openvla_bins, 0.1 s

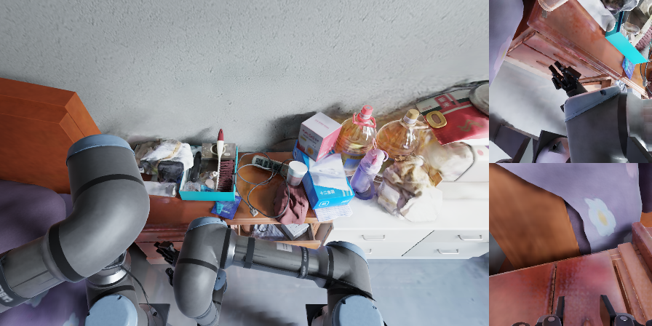R -367 361 1080, -87 -25 42, -4 -83 -56, 36. L -537 290 631, 51 15 85, 73 -60 -33, 88. Camera 1299, -2 -64 -77

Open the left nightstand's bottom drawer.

140 138 141 136 130 130 106 128 128 128 128 128 128 255
